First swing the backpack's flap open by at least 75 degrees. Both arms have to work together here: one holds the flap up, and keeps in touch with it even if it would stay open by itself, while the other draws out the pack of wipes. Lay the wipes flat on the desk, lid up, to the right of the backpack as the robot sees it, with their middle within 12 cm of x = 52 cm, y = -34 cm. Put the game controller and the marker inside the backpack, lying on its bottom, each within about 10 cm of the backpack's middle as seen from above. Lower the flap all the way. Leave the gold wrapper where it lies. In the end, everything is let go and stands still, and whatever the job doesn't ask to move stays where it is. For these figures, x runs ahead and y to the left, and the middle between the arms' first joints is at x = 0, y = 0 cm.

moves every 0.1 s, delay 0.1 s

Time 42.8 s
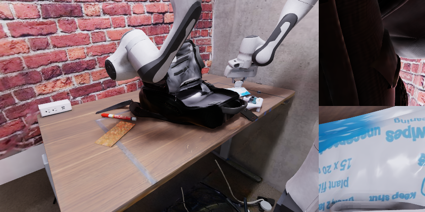C524 R630576518499598520400501492043e680446446 L507528440564500577425525562012e554452355

R497501504500500499490
R498502502500500500494
R499503501500500500490
R500503501
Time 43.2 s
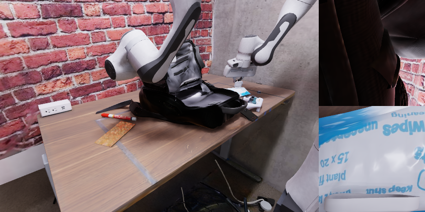C524 R630576519501598521400502492017e679446446 L507528440564500577426525562012e554452355

R500502500
hold
hold
hold
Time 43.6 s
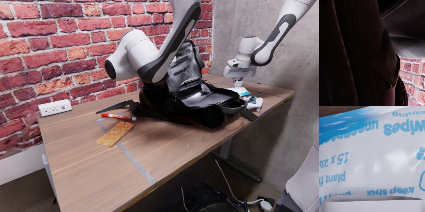C524 R630576519501598520400502492020e679446446 L507528440564500577426525562012e554452355

R500503493 L501501499500500501538
R501506486 L501501499500500501538
R502512478e508500502 L500501499500499501527
R503515471e509501503 L499502497500499501505
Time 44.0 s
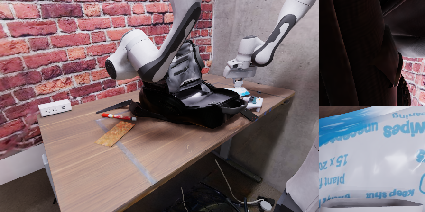C524 R630577518502598521400503492020e679447446 L508527441564499576426525563049e554452355

R503517473 L491503490
R503518478499500503500 L485504484
R501518485499500503500 L472508471
R501518490499500503500e513511514 L462511461
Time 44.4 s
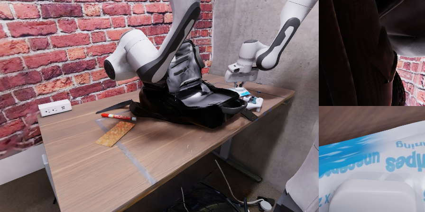C524 R630582512503598521400505492020e680448448 L506527439563499577425525561048e553453354

R501515493e516511514 L460519463498505510500
R499511496499500503500 L461526470497511520500
R500509497 L468532483496516531500
R500509497 L472536494496520538500
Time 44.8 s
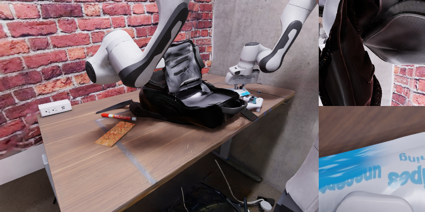C524 R631585511501597522400503491020e682450450 L494532428565507576425519563048e547456353

R500509497e519511513 L474540500495522542500
R500509497e523512514 L473543503494523544500
R500500497497501502508 L472544503494523545500
R500491498497501502508 L471544502494523546500
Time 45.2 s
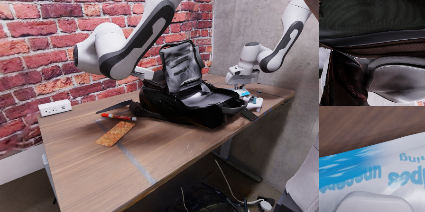C524 R631585511501597523400503491021e685450451 L487541426570537561436494577048e545461356

R501471497494504501527 L469543500494522546500
R501451497491506501522e529477476 L469542498495522546500
R502439492482514501539e533473470 L469540497495522546500
R505434486474522502526 L469539496494523545500
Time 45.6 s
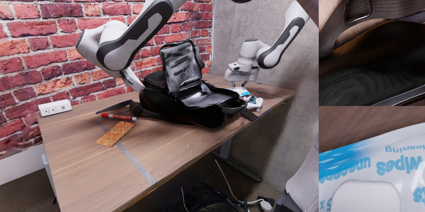C524 R629578512500599516400500499056e691449450 L479554426557569545460475588048e548464362

R507455459483524501516 L470538495494523545500
R504476434495523499500 L471538493494522545500
R504500410505521495500 L473537492494522545500
R506512395510522493500 L474536490493522544500
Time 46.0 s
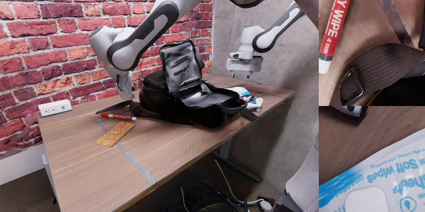C524 R628565505500600502403499523078e696442441 L470565427529590532493469595048e553465368

R510514394513522492500e459466432 L477531489493520540500
R513513400516522491500e461471433 L479526488493518536500
R516510416515519492500 L484517488494514528500
R515508429514517493500 L487510490496511521500
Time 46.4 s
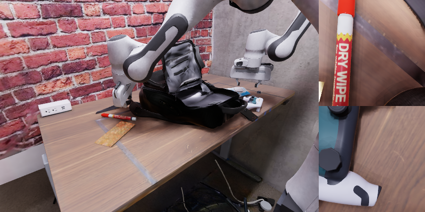C524 R626571475507599511410502544078e687434429 L463575427498597525521476595048e558468374

R514504450511512495500 L492503492497507513500
R513502466509509497500 L495499494499504508500
R513500482506505498500 L497497495499502506500
R512500490503503499500 L499497496500502505500
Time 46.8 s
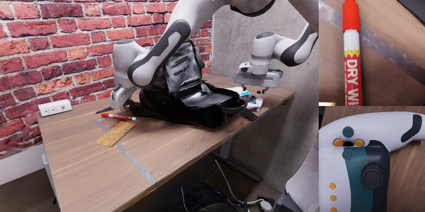C524 R627573460514597519417501555078e681431420 L461578425489597522529482594048e559469375

R512500494 L499497496500501504500
R511500495 L500498496500501504500
R510500495 L501498497500501503500
R510500495 L502497498
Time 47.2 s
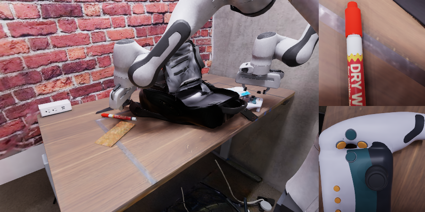C524 R628573459514597520418500557078e680431418 L460578425486597522530483594048e559469375

R509500495 L503497499
R507499497 L502496499
R504499498 L501496499
L500497499
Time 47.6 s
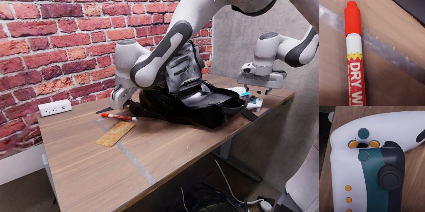C524 R630573458515597521417500556078e680430416 L460578425485596522531483593048e560469375

L500498499
hold
hold
R498501500
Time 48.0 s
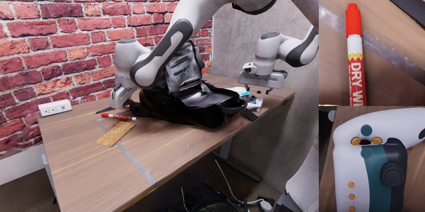C524 R631573458515596522418500557078e680430415 L460577424485596523531483593048e560468375

R498501500
R498501500
R498501500
R498501500
R498501500
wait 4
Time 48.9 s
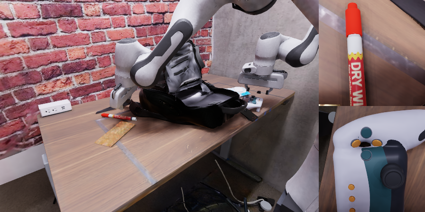C524 R630573458515597521418500557078e680430415 L461577424485596523531483593048e560468375

hold
hold
hold
hold
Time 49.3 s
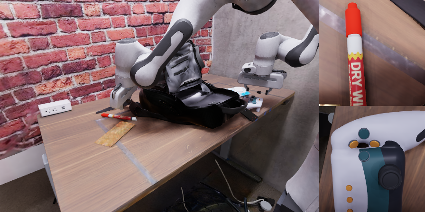C524 R630573458514597521418500557078e680430416 L461577424485596523531483593048e560468375

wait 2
R500509497 L495506499500499500495
R498517495 L491512498500498500495
R498527496 L486521498500497500490
R498535498 L482528499500497500493
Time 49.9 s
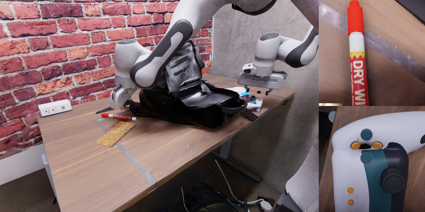C524 R630574457515597521417501556078e681431420 L461578423485596522531483594040e560469375

R500537502 L480532504500497501492
R500537505 L481533509501498501505
R499532505 L484530512
R498527504e503524539 L486526513502498501500
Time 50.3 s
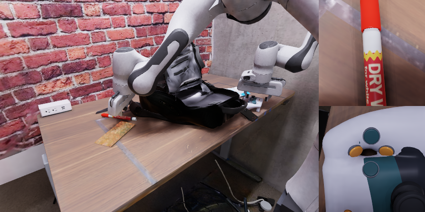C524 R631583458515597520417501556078e682437433 L458586422486597520529485594031e557475377

R496519502e501518528 L488521511503498501500
R496514501 L489516510503498501500
R497508501 L490512508503498502500
R499505501502502501500 L490509507503498502500
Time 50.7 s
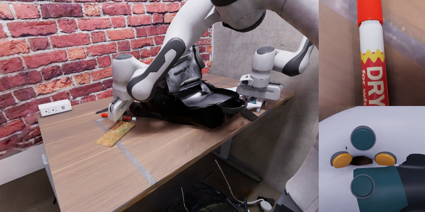C524 R631588458515597519417502556078e683442441 L457592423487597520530485594031e555480378

R500503501503501501500 L491506506503498502500
R500503502503501501500 L491504506502498502500
R501502501503501500495 L491503506502498502495
R501503501502501500495 L491502505502498502495
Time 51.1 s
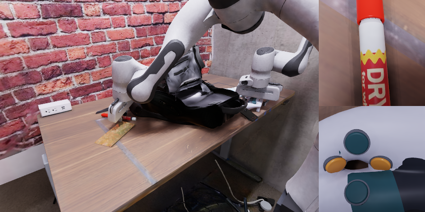C524 R630589458515597519418502557075e683443442 L457593424487597520530485594029e554481378

R500502501502501500490 L492502505502498502490
R500502500501500500490 L493503504502498502490
R499501500501500500490 L495503503501498501490
R499501500501500500495 L498502502501499500492
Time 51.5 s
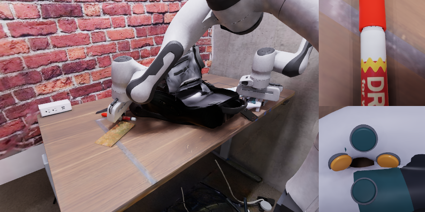C524 R631589458515597520418501557066e683443442 L455593425485596522529483594016e553482378

R499501500501500500495 L500502500500499500495
R499501500500500500495 L501502500500500500495
R500501500500500500505 L501502499499500500505
L501502499
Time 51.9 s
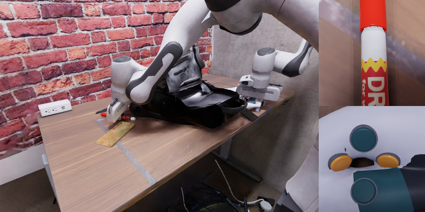C524 R631589458515597521418500557066e683443442 L454593425484596522528483594016e552482377

L501502499
L501502499
L501502499
L501502499
L501502499
L501502499
L501502499499500500514
L501502499499500500508
L501502499499500500505
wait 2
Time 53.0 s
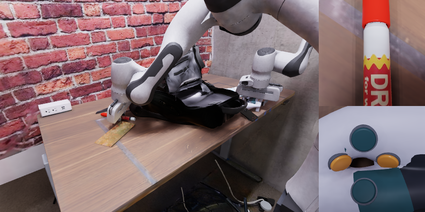C524 R631589458515597521418500557066e683443442 L455594425485596522528483595020e552482378

hold
hold
hold
L499500501499501500500
L497502502499502500500
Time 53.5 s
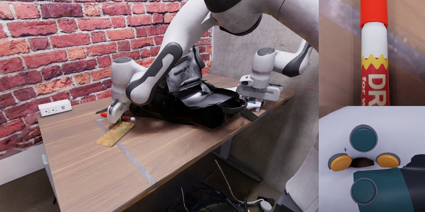C524 R631589458515597521418500557066e683443442 L455594425485596522528483595022e552483378

L497502502
L497502502
L497502502
L497502501
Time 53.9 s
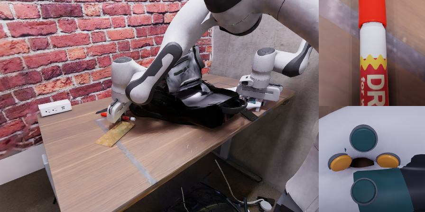C524 R631589458515597521418500557066e683443442 L455594425484597521529484594022e552483378

L497502501
L497502501
L498502500500501500495
L498502500500501500495
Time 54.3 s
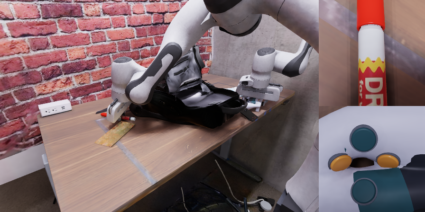C524 R631589458515597521418500557066e683443442 L454594426484596521529484594021e552483378

L498502500500501500490
L500500499500501500492
L500499498500501499495
L501500498500501499495
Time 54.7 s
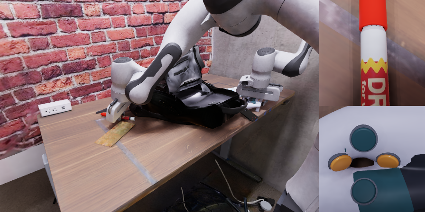C524 R631589458515597521418500557066e683443442 L454594426484596521529484594016e552483378

L501499498500501499505
L501499498
L501499498
L501499497
L501499498
L501499498
L501500498
L501500498
L501499498
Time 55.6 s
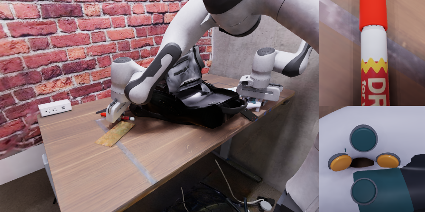C524 R631589458515597521418500557066e683443442 L454594426484596521530484594016e552483378

L502499499
L502499499
L502499499
L502499499
R500492500 L504492497
R500482500 L506484495
R500462500 L511461489
R500442500 L516439483
R500428505502498500500 L528419476
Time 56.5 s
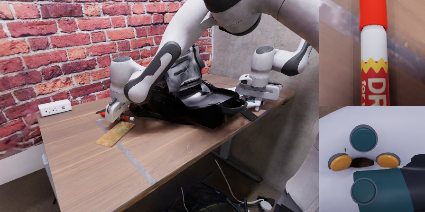C524 R629586458515597518419502558066e683441438 L453592424484597521530485594016e553480377

R505423510505495499500 L540409471
R507431518507480498500e468467356 L561417467499504498500
R505438524508465499500e476480376 L579430463497507497500
R499442533509453500500e487488406 L593446461496510496500
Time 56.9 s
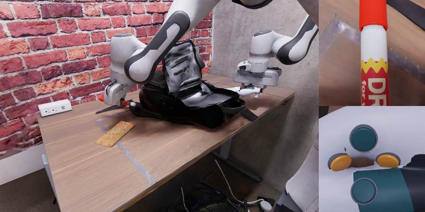C524 R625570460513598514416503554066e680430416 L459570418484597520533487593016e561463371

R492445539508444502500e498493435 L599456459496511496500
R487447544507440502500e506496459 L601461458496511497500
R483450546505439502500 L599462457497511498500
R482455543504444502500 L599463461498510498500
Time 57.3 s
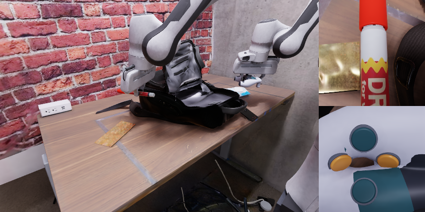C524 R623558468505597522401502513066e678428400 L482557409489599513546493589016e574444358

R480459540503449503500 L600464464500510497500
R483467531503461503500 L604470478501510496500
R487476522503473503500 L607475491503511495500
R491485512502484502500e498500494 L606484511503510494500
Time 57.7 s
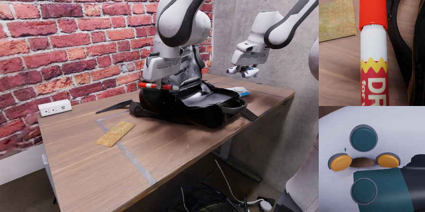C524 R618548478494597523405501468066e680427399 L506548401489599505557502582016e583431336

R495491506501491502500e496500493 L603491525502509493500
R497493505501495502500 L595499538500508494500
R499493505502497502500 L588505546497508495500
R500492506502498502500 L582510549496508496500
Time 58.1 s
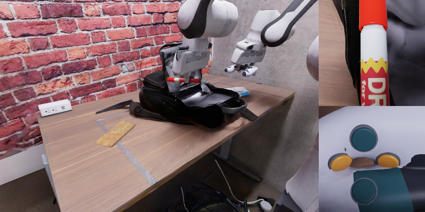C524 R616547479491597522409501459066e680428399 L534544409495600506567499575016e584428322

R500492506 L578511552495507496500
R501492506 L565521550495505496500
R501493504 L554530548495504497500
R501495502 L531545538496502498500
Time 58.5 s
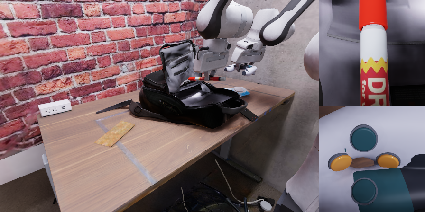C524 R616546480490597522409500458066e680428399 L556547423499600502574499567016e589429332

R501497500 L513557529497501498500
R501499498 L496560525500500500500
R502500498 L486558525502499502500
R502501498 L478548530506499505500
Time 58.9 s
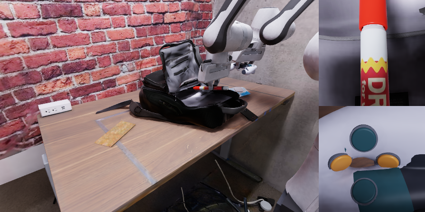C524 R616545481489597523409500458066e680428398 L562562431500600498575501566016e595434349

R503502498 L475538535509499507500
R502502498 L475530538511499507500
R502501499 L476526538512499507500
L480522532511499507500
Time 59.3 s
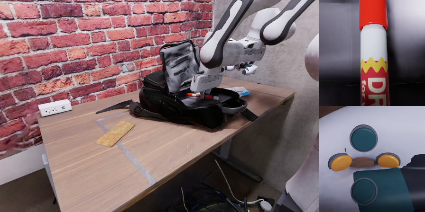C524 R616545480489597523409500458066e680427398 L555573439494600504575502566016e596442363

L484519526510499506500
L489516520508499505500
L492513516508499504500
L495507512506498503500
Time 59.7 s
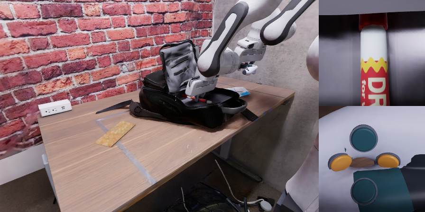C524 R617545480489597523409500458066e680427397 L550579445488599510575502566016e595448370

L497503509505498502500
L498500507504498501500
L499499505504498501500
L499499505504499501500
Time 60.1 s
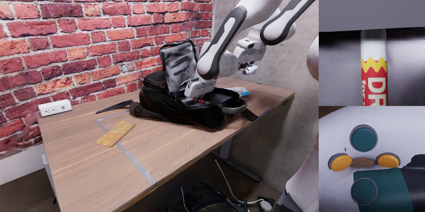C524 R617545480489597523409500458066e680427397 L549581446487598512575502566016e595450372

L499499504504499501500
L500499503503499501500
hold
hold
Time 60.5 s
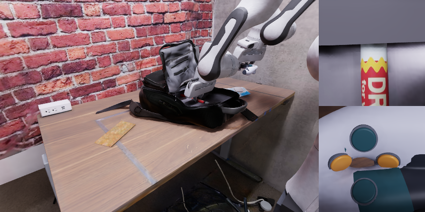C524 R617545480489597523409500458066e680427397 L549581447486598515575501567016e595450372

hold
hold
hold
hold
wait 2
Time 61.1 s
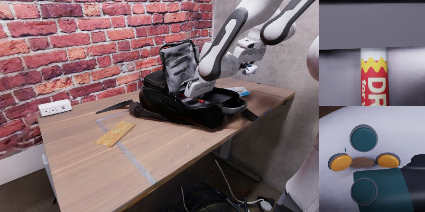C524 R617545480489597523409500458066e680427397 L549581448486598515575500567016e595451372

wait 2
L499499498
L499499498500500500525
L499500498500500500525
L499500498500500500517
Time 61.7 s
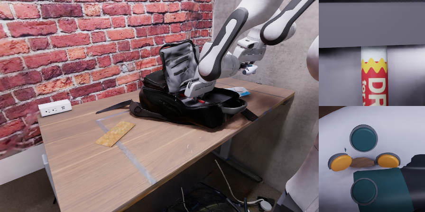C524 R617545480489597523409500458066e680427397 L549581448486598515575500567033e595451372

L500500499
hold
hold
hold
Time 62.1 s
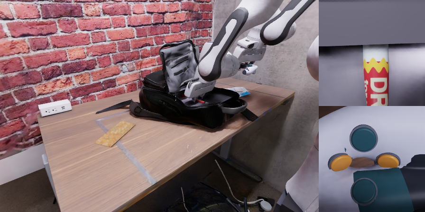C524 R617545480489597523409500458066e680427397 L549581447486598515575500567038e595450372

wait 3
L501491497
L503483495
L506461488
L511441482
L513424474
L514414466498499497500
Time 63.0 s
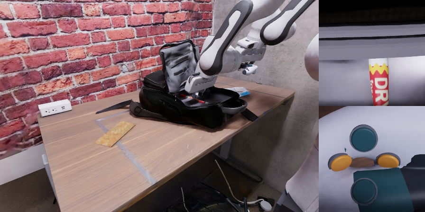C524 R617545480489597523409500458066e680427397 L549572446483597517575502566038e597445365

R492501494 L501417455499499488506
R485501489500498500500 L488424446501499480506
R466503475500496500500 L468439439502500472509
R449503463500494500500 L454449436504501468507
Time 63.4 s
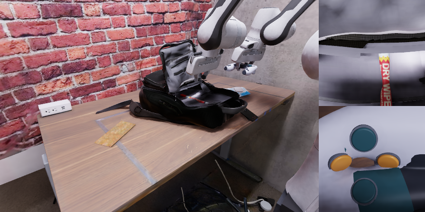C524 R615545479489597523410500456066e679428397 L547549437493598517575494566044e593433344

R434504453500492500500 L448457437505502466510
R425503449500491500500 L446460441506503466506
R422503449500491500500 L443462451506504465510
R422503451499492500500 L437462461506504465507
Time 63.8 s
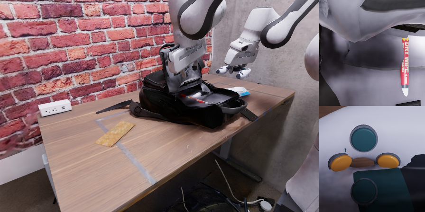C524 R597546463487596523415501447066e677428398 L531537417527594523568465565055e584429329

R422504453498492500500 L444471481500495464506
R421504454497493500500e488519581 L452483497492488463500
R420505455497493501500e482527588 L463497512484483461500
R417504456496493502500 L470508519478480460500
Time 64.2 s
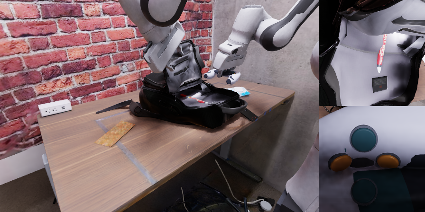C524 R577548445486596523422504438066e673430409 L517525407558574533541437566060e579432336

R420509462496493502500 L472513522475478458500
R424516466496493501500e459551578 L472513521474476456500
R440532478498496500500e458557572 L471510521475475455500
R452545489 L471506520476475455500
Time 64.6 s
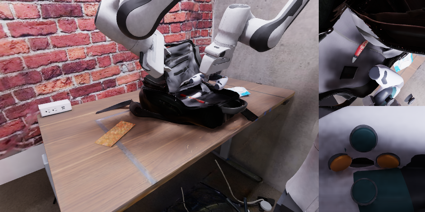C524 R557550430483596520429502429066e664439426 L510527413576551541496442581060e568444355

R465555502497503501500 L472504521477476454500
R473560510498504501500e469563555 L474502521477476454500
R475552516499504502500e477561550 L475502521478476453500
R474542519499504502500 L477501521479477453500
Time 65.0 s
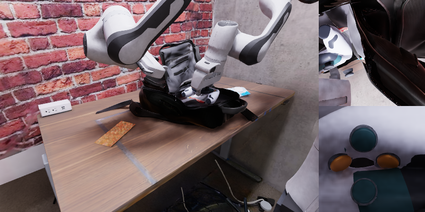C524 R550565427484597518431502428066e654452439 L503529419578525558450470581060e557454360

R469527524499504503500 L482499518481479456500
R466516529501504503500e491549533 L488498516483481459500
R468507527502503503500e495545529 L497497516487487468500
R471504523502503503500 L503496518490491477500
